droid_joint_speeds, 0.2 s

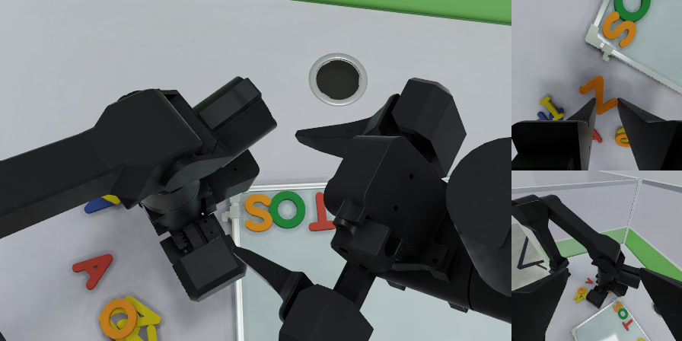R joints 1 69 86 -43 1 1, 121 28 379, 31 84 -45, 94 -35 -1, 86. L joints 6 89 56 -57 0 8, 181 133 53, 0 0 -100, -80 -60 0, 23. Camera -49 23 914, 33 4 -94, 13 -99 0

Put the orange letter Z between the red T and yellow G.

[0.00, 0.00, 0.00, 0.00, 0.00, 0.00, 0.00, -0.44, 0.83, 0.99, -0.17, 0.01, -1.20, 0.82]
